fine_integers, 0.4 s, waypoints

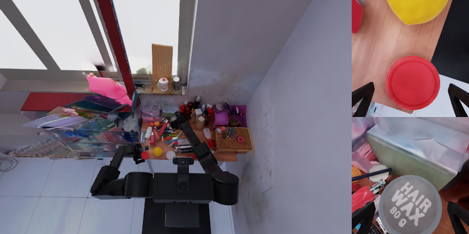R 607 33 81, 67 39 -63, 51 -86 0, 94. L 314 283 27, 13 -39 -91, -95 -31 -1, 99. Camera -155 45 1352, 53 -1 -85, 2 -100 2
60679,3278,8097,-25555,-6964,-12234,9420,31365,28340,2689,23073,-16868,5013,9900

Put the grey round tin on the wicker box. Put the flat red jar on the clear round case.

61286,3505,7327,-25700,-6940,-12142,9364,31417,27602,1911,22970,-16792,5051,9900
